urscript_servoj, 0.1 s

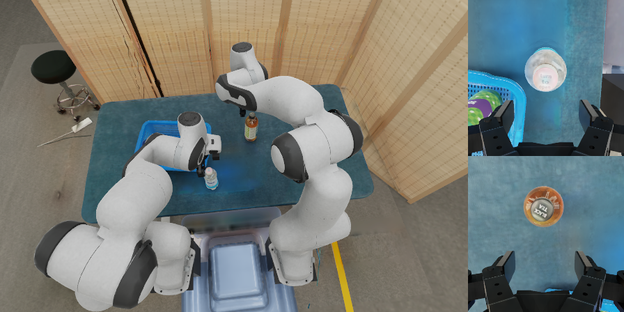R joints 7 9 10 -113 -3 122 65, 564 -84 249, 1 -1 -100, -100 3 -1, 60. L joints -9 -32 -18 -161 -12 129 27, 307 102 205, -1 1 -100, -100 -1 1, 64. Camera -174 -16 1162, 48 -2 -88, -6 -100 -2
servoj([0.1251, 0.1592, 0.1747, -1.9735, -0.0549, 2.1313, 1.1422]) # right
rq_move(74) # right
servoj([-0.1631, -0.5533, -0.3123, -2.8115, -0.2058, 2.2592, 0.4746]) # left
rq_move(64) # left

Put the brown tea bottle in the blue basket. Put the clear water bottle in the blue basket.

servoj([0.0967, 0.1541, 0.1599, -2.0137, -0.0251, 2.1652, 1.0692]) # right
rq_move(76) # right
servoj([-0.1731, -0.5220, -0.3377, -2.7983, -0.2187, 2.2831, 0.4423]) # left
rq_move(63) # left
